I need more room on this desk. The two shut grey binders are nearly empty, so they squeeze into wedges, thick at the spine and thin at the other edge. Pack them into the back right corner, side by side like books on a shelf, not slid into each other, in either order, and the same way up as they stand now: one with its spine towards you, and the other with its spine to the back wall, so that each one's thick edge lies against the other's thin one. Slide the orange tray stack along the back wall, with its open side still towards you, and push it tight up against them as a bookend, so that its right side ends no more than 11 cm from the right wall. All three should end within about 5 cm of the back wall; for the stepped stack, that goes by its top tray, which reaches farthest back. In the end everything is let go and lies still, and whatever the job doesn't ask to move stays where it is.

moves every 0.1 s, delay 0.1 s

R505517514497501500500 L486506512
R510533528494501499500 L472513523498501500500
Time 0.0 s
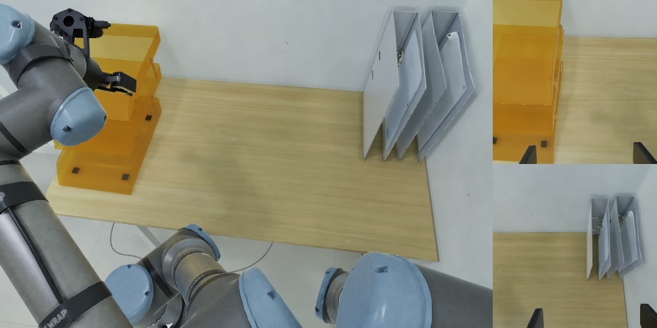C560 R569564361504588548599501490088 L420639379503588547600501492087

R516552543491502499500 L457519535497501500500
R521565554489502499500 L447524544496502500500
R523573560487502499500 L441525549496502500500
R524578564487502498500 L438527551496502500500
R525580565486502498500 L437528552497502500500
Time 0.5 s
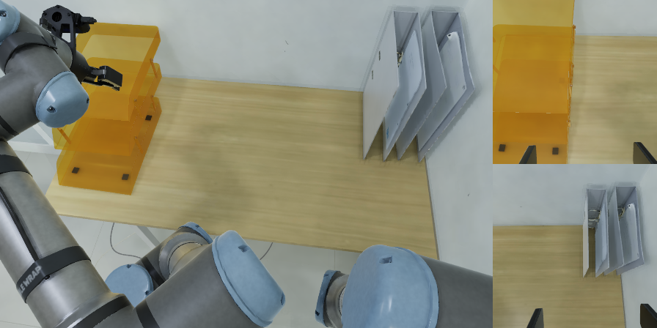C560 R575581375506592538599498488088 L406645390504590544599501490087

R525581566486502498500 L436528552497502501500
R525582566486503498500 L436528553497502501500
R525582566486503498500 L436528553496502501500
R525582566486503498500 L436528553496502501500
R525582566486503498500 L436529553496502500500
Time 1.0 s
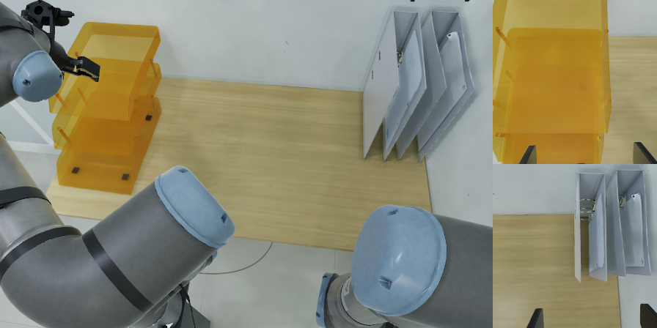C560 R582605395509597524599494486088 L388654406504591541599501488087

R525582567486502499500 L435529553496502500500
R525582567486502499500 L435529553496502500500
R525582567486502499500 L435529553496502500500
R525580567486503498500 L435529553496502500500
R525578564487503498500 L437529552496502501500
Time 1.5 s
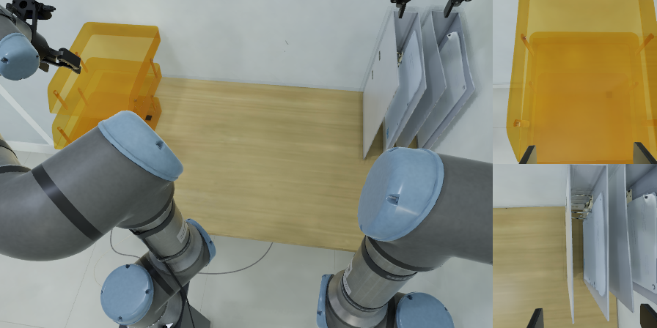C560 R590630415511599510598491485088 L368662422505593537599500486087

R524575562487503498500 L438528551496502501500
R518556546490502499500 L453521538497501501500
R512538531493501499500 L468515526
R506522517496500500500 L482509514
R503511508 L490505507
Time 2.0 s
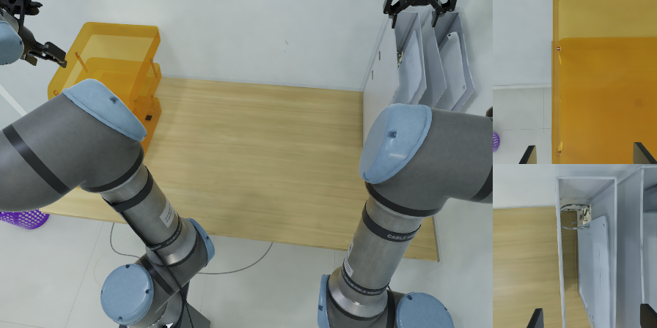C560 R595647430512599499598488484088 L354669434505594534599500484087

R501506504 L495502503
R501503502 L497501502
R500502501 L498501501
hold
hold
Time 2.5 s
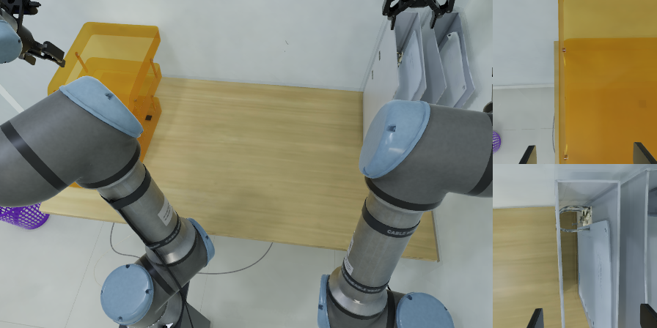C560 R596648431512599498598488484088 L353669434505594533599500484087

hold
R504510505 L494510506500500500489
R508518510500500499500 L490519513500500500489
R510527511 L485530520500500500474
R510533510 L483539525500500500474
R508535507 L486544526500500500474
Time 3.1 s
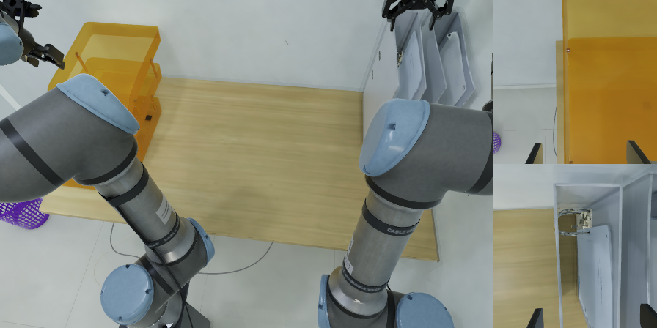C560 R597653433513599498598487484088 L350674438505594533599500484077

R505536504 L490545524501500500476
R504535502 L494544521501500500481
R503534501 L498542518500500500484
R502525500 L500533513500500499492
R501516499 L501522509500500499493
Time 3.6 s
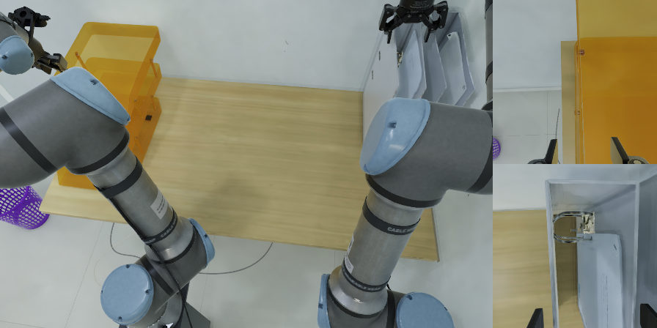C560 R598664434513599498598487484088 L348687444505594534599500484046

R501508499 L501513505
R501503499 L501507502
R501500499500500499460 L502504501500500500460
R501498499500500499460 L501502500500500500460
R501498499500500499460 L501501500500500500460
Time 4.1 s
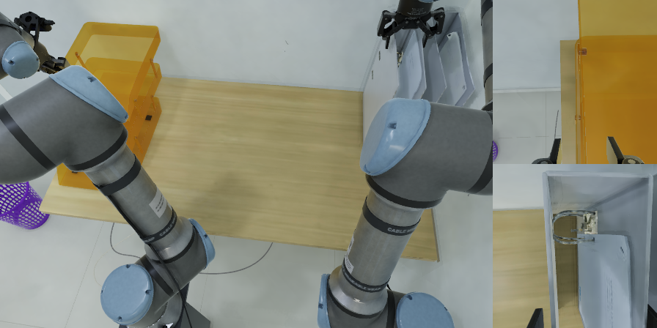C560 R598666434513599498598487484088 L348690445506594534599500484045

R500498499
R500498500500500500460 L501500500500500500469
R499498500500500500460 L501500500500500500483
R499499500500500500460 L500500499500500500495
R500499500500500500460 L500500499500500500495
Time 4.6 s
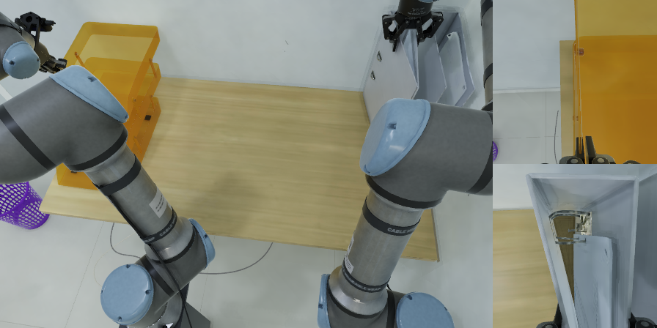C560 R598666434513599498598486484051 L348690445506594534599500484004

R500499500500500500460
hold
hold
hold
hold
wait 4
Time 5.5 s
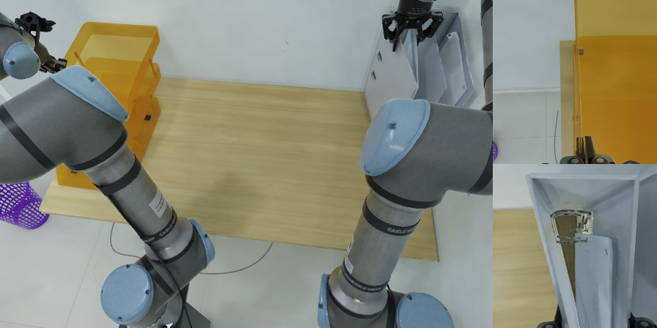C560 R598666434513599498598486484050 L348690446506594534599500484004

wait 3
R493492500501501503490
R486484499501502506490
R473482497502511509490
R462483494503520511490
R457487491504532510490
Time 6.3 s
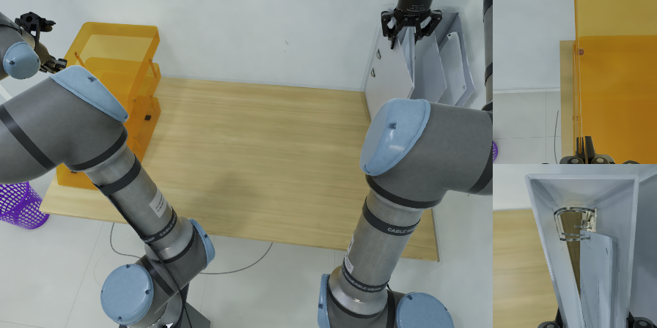C560 R595663434508600498597492479048 L348690446506594534599500484004

R455490489504541509490
R458493487503550506490
R462496485502556504490
R467497485501561502490
R471498484501565501490
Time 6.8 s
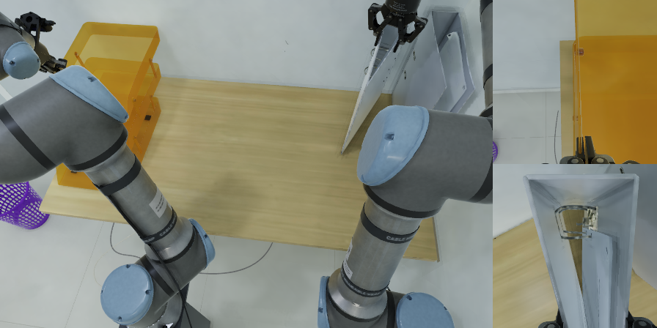C560 R582661430500600499577499436048 L348690446506594534599500484004

R476498484501567500490
R480498484501568500490
R485498484501568500490
R489498484501568500490
R494498485500568500490
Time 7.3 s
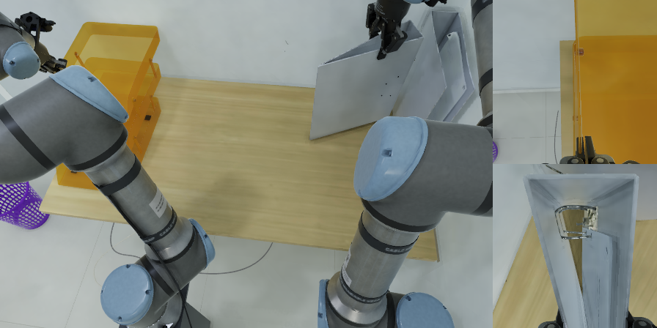C560 R576661425500600500517500401048 L348690446506594534599500484004

R497498485500568500490
R502498487500568500490
R506498489500569500490
R511499491501569500490
R514499493501569500490
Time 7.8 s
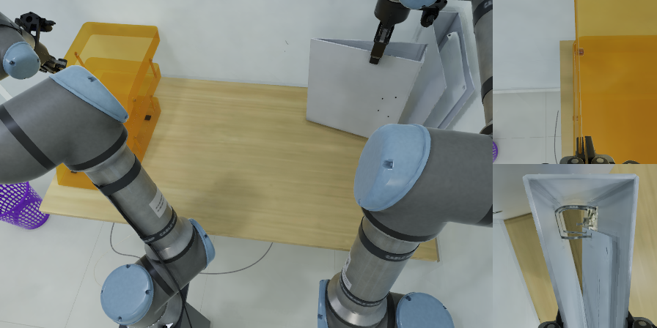C560 R577661422500600499448499415048 L348690446506594534599500484004

R518499496501569500490
R521499499500569500490
R523500502500567500490
R525500504500566500490
R522504504500555500490
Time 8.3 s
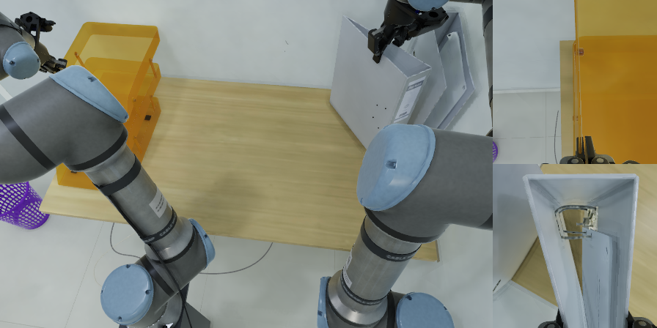C560 R582661421500600500405500470048 L348690446506594534599500484004

R518509504500544500490
R512514503500529500490
R508517502500517500490
R504515501500509500490
R502511500500505500490
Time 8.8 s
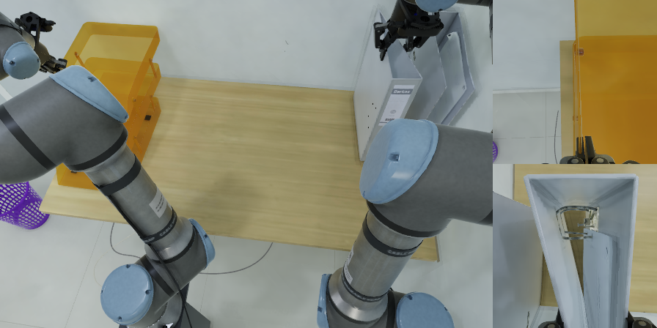C560 R587664422500600500400500506047 L348690446506594534599500484004

R501507500
R500504500
R500502500
R500502500
hold
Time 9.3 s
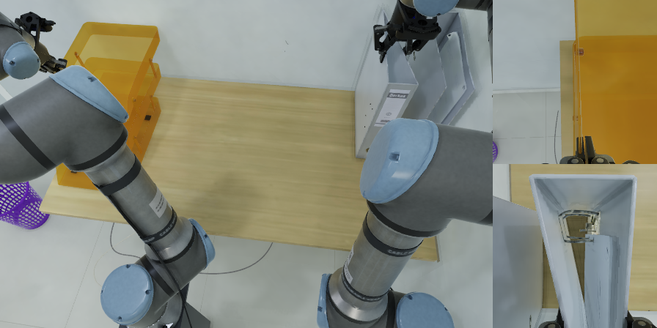C560 R587665422500600500400500508047 L348690446506594534599500484004

hold
R500502499
R500502499
R500502499
R500502499
R500502499
R500502499
R500502499500500500540 L509499494
R500502499500500500540 L517498488
R500502499500500500540 L531497481499499500496
R500502499499500500540 L542496476
R500502499499500500540 L552496475
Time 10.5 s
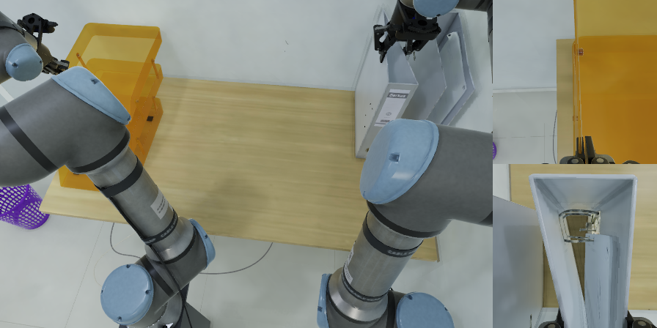C560 R587665422500600500400500508063 L352690443505594534599500485004

R500501499500500500525 L559495476
R500485500500500500509 L566495480
R499469500 L570495483
R499451500 L572496486
R499439500 L574497487
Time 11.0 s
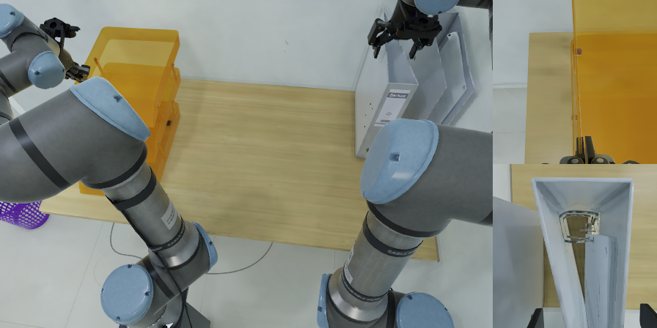C560 R587661422500600500400500508088 L371690437506594533599499485004

R499432499 L574497488
R498429499 L574497488
R498429499 L574497488
R498431499 L575497488
R498449499 L575497488
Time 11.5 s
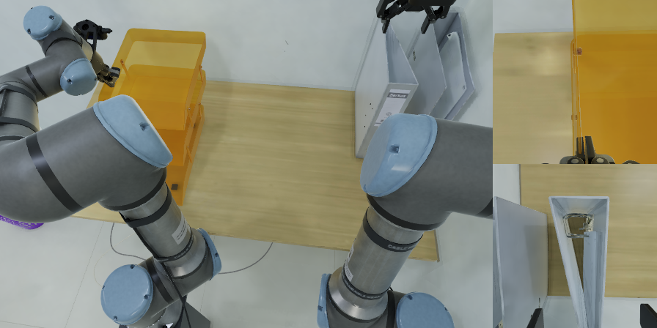C560 R587640422500600501400500508088 L394690433505594533599500485004

R498466499 L575497488
R499482499 L575497488
R499491499 L574497488
R499496500 L574497488
L574497488
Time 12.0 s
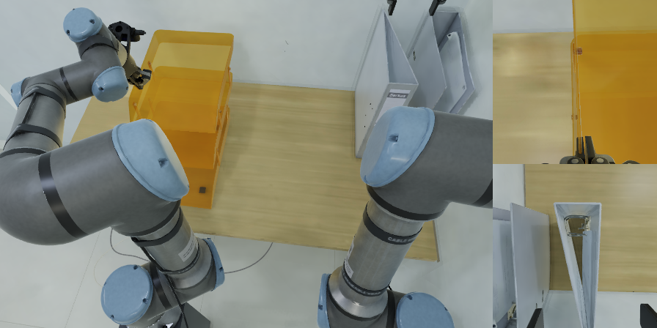C560 R587632422500600501400500508088 L416690430505594533599500485004

L575497488
L575497488
L575497488
L575497488
L574497488
